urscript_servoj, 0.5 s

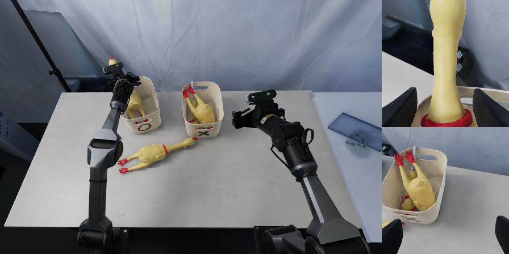R joints 11 73 -68 7 38 -6, 366 -207 327, 77 21 -60, 26 -97 0, 99. L joints -6 147 -140 34 48 -45, 661 331 171, 72 36 -60, 44 -90 -1, 55. Camera -85 -30 929, 54 3 -84, 1 -100 -2
servoj([0.1895, 1.2705, -1.1899, 0.1227, 0.6613, -0.1106]) # right
rq_move(1) # right
servoj([-0.1106, 2.5618, -2.4474, 0.5951, 0.8304, -0.7869]) # left
rq_move(114) # left

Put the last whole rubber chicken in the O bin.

rq_move(0) # right
servoj([-0.1925, 2.1726, -2.0123, 0.5939, 0.8213, -0.7621]) # left
rq_move(111) # left
